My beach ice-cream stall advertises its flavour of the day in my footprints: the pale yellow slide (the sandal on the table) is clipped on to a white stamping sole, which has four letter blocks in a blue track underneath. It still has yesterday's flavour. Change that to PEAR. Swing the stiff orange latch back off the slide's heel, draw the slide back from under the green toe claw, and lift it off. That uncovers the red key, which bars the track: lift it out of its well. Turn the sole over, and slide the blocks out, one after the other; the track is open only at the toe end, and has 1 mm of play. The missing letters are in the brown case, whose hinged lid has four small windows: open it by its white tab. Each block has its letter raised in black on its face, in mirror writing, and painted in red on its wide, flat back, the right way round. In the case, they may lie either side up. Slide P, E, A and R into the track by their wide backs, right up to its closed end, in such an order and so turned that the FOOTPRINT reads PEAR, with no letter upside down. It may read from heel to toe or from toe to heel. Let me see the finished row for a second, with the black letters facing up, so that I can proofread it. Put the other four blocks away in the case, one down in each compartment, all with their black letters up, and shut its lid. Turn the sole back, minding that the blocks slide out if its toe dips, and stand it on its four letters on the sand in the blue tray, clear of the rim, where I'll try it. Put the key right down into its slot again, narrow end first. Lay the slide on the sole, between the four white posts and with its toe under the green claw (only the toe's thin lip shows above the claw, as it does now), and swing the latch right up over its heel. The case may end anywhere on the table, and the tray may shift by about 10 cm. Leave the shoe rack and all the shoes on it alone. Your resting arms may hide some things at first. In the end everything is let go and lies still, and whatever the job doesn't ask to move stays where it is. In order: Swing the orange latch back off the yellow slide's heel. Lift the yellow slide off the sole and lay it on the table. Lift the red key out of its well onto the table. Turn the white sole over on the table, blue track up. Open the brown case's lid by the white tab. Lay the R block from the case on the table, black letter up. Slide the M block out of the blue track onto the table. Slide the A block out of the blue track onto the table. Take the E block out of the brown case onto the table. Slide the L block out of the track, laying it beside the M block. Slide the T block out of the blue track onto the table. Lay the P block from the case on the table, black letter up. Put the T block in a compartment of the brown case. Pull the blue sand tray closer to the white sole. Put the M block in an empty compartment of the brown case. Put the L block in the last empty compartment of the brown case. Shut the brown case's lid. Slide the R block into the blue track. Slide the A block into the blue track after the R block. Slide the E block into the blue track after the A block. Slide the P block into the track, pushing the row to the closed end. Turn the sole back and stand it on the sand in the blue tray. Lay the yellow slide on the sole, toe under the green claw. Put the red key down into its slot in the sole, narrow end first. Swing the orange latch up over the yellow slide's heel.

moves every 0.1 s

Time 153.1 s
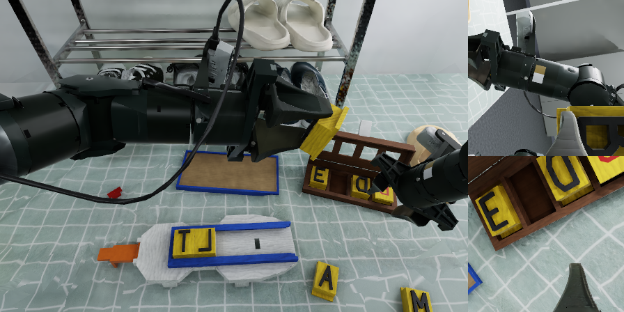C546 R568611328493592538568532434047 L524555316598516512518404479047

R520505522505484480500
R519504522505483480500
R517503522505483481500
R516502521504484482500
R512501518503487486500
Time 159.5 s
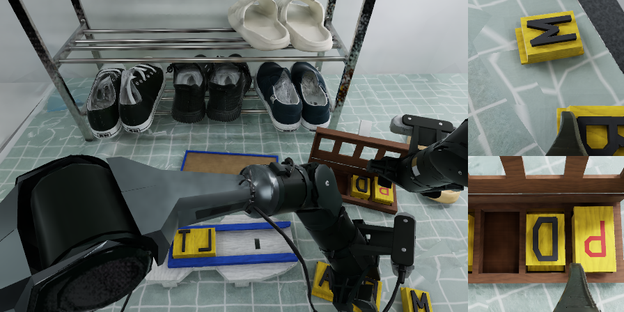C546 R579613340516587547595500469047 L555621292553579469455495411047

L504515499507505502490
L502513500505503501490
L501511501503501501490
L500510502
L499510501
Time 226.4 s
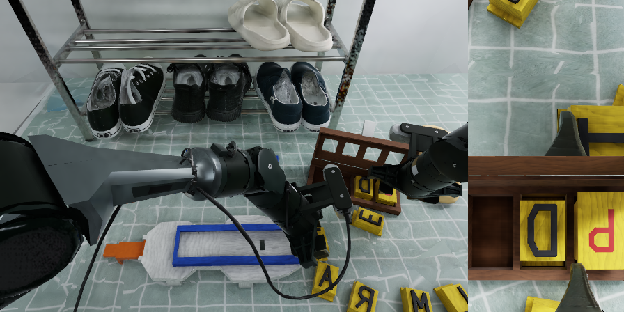C546 R581620340513591538595500469046 L539622314556583499501498400048

R501495513 L504496504
R501494512 L503498502
R501495509 L501499502
R502495507
R502495505
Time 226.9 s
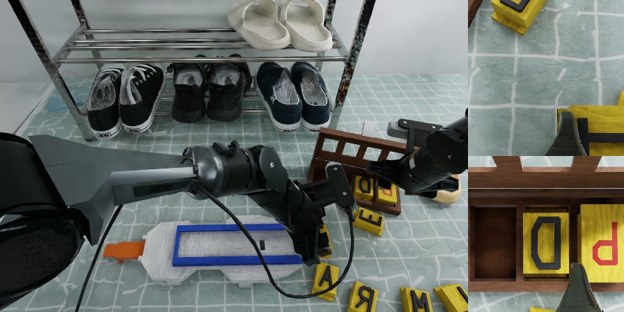C546 R581620342513592538595499469046 L540620315557582500502499400048

R501495505
R501495505
R501495505
R501496504
R500497503
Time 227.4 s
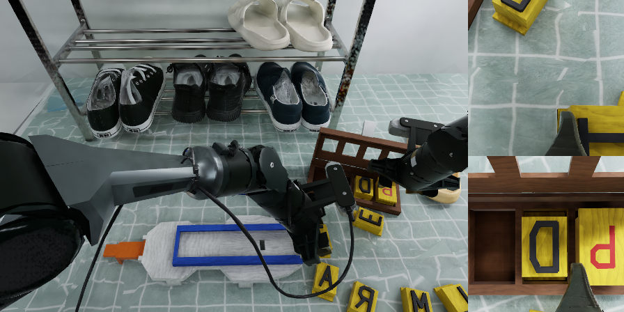C546 R582619343513592538595500469046 L540621315557582500502499400048

R499497502
R499497502
R499498502
R499498502
R499498501
hold
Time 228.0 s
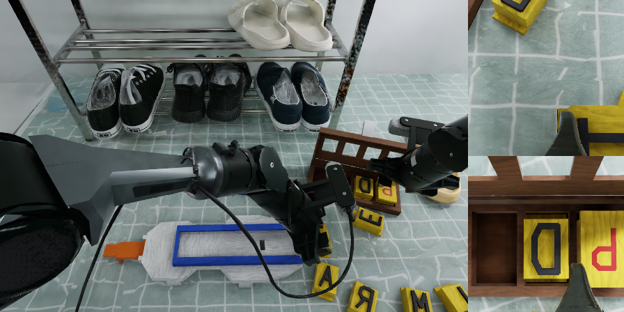C546 R581619343512591539595500469046 L540621315557582500502499400048

hold
R502504507
R504508512501501499500
R505511514
R506514512
R505512509
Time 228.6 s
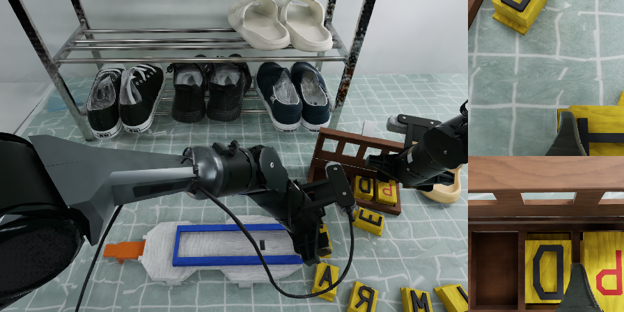C546 R582620348512591540595501469046 L540621315557582500502499400048

R504512505
R503512502
R503513500
R502514499
R502516498
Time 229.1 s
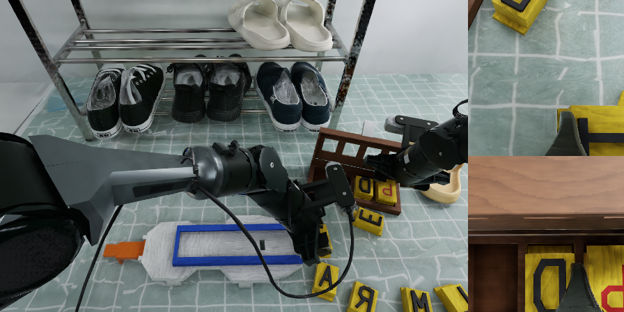C546 R583623350512590542595501469046 L540621315557582500502499400048

R502515496
R502513495
R502510495
R502509495
R502509495
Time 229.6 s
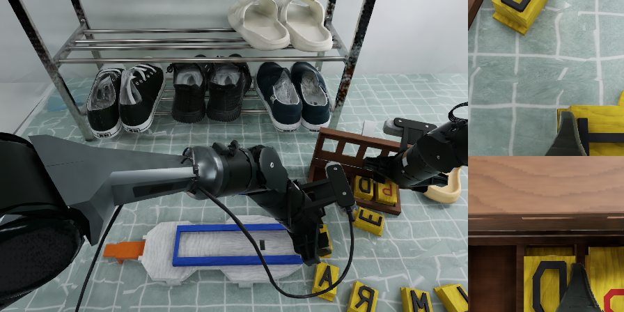C546 R583624350513590541595501469046 L540621315557582500502499400048

R502509495
R502507496
R501504497
R501502499
hold
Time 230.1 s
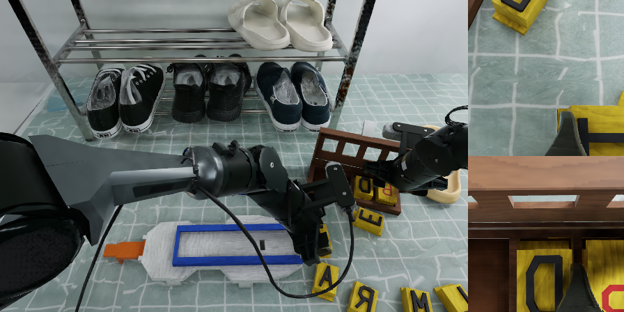C546 R583626349513591540595500469046 L540621315557582500502499400048

R500500500500500500491
R500500500500500500491
R500500500500500500495
hold
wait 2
R500503500
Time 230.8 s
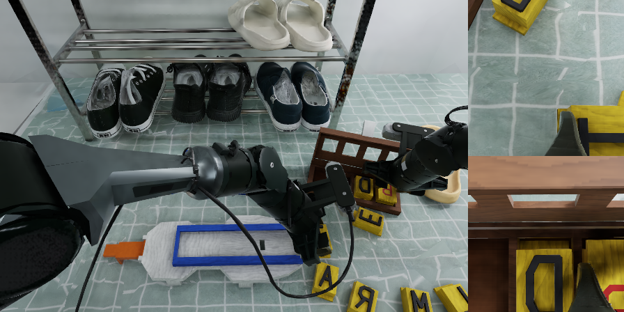C546 R583627349513591539595500469037 L540621315557582500502499400048

R500506500
R500506500
R500503500
hold
hold
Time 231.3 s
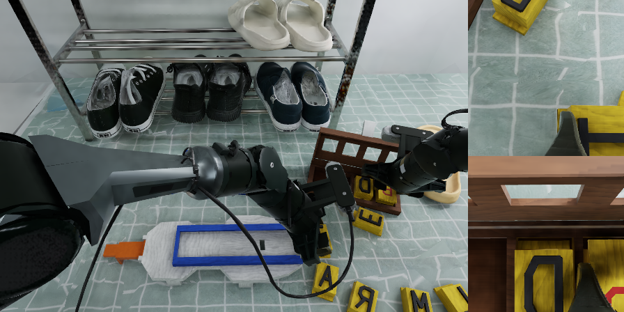C546 R583628349513591539595500469037 L540621315557582500502499400048

hold
R500500500500500500463 L500500500500500500490
R500500500500500500463
R500500500500500500465
R500500500500500500465
R500500500500500500465
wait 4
R500493500
R500486500
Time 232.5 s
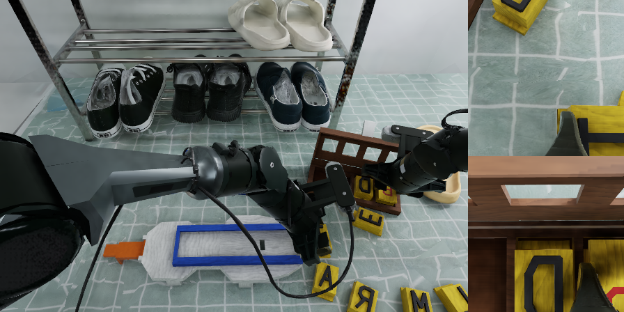C546 R583628349513591539595500469035 L540621315557582500502499400048

R500478500
R500470501
R500460499
R500454496502501500490
R500456495
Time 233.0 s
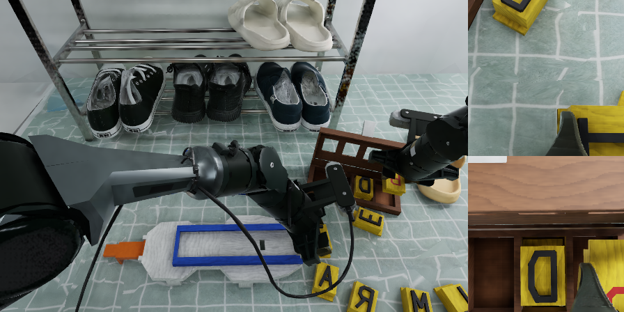C546 R584617348514591539595499468035 L540621315557582500502499400048

R509460493502504500490
R517463492502506500490
R528467490502510500490
R533469490503512500490
R530474491503511499490
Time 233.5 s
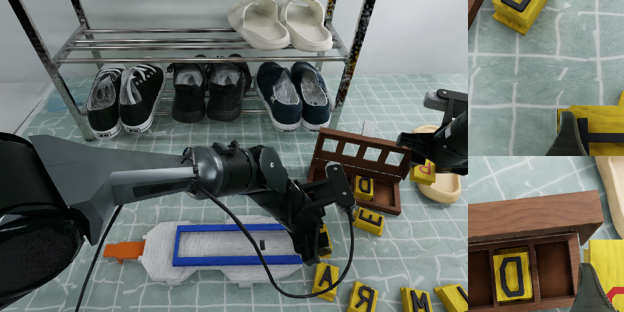C546 R593605345519590539590499457035 L540621315557582500502499400048

R528476490503510499490 L515497502
R528476490503510499490 L529494505499500499490
R530475489504511499490 L539492505
R522479492503508499490 L530496499
R520480491503508499490 L530498496497500501490
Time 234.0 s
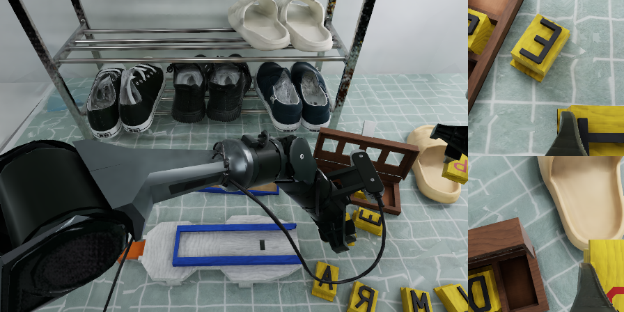C546 R603599341525589539584500446035 L551618319559581502503500400048

R521480489503508499490 L534499496498499501490
R525477486504510498490 L540498498498498500490
R519481489503507498490 L530499496
R511486494502504499490 L530502495499497501490
R504491497 L534506495499496501490
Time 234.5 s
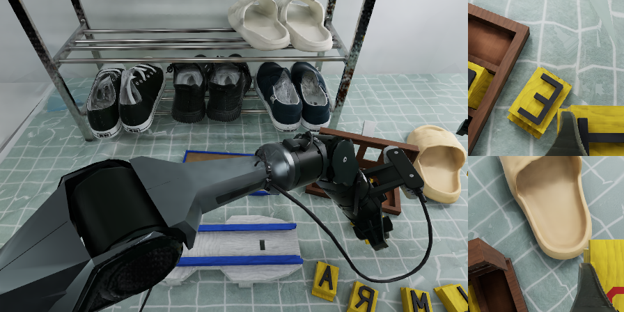C546 R611595337530587538578500438035 L566617320559580504507499400048

R501492499 L540507495499495500490
R500492499 L529506494499497500490
R500492499 L528509492499496500490
R500492499 L528511492500495500490
R500493500 L530511491500495499490
